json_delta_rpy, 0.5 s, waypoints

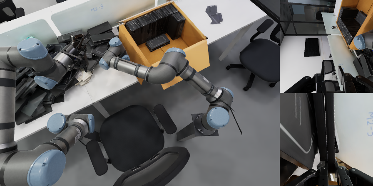R 726 176 102, 91 31 -27, 31 -11 94, 16. L 368 243 503, 91 -37 -20, -19 7 -98, 34. Camera -199 -22 1109, 38 0 -92, -3 -100 -2

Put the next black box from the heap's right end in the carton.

{"right": {"position": {"x": -36.3, "y": -19.1, "z": 112.5}, "grip": 0.17}}
